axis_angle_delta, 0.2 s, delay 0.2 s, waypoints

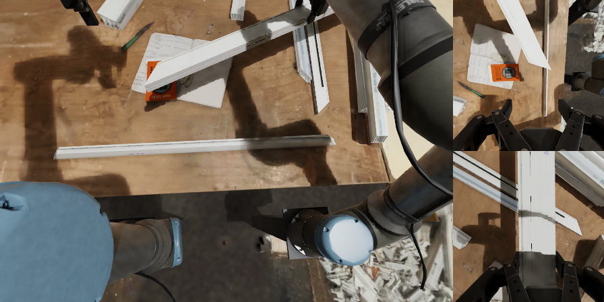R 670 -297 237, 0 -11 -99, -89 -46 5, 64. L 487 226 402, -14 -1 -99, -99 -1 14, 87. Camera 82 0 728, 28 -5 -96, -6 -100 3

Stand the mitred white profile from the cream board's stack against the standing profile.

right position: -5.2 14.4 -1.7; rotation: -0.03 0.05 -1.00 12.3; gripper: 2.4
left position: 0.0 0.0 0.0; rotation: -0.06 0.98 -0.16 0.4; gripper: 8.7
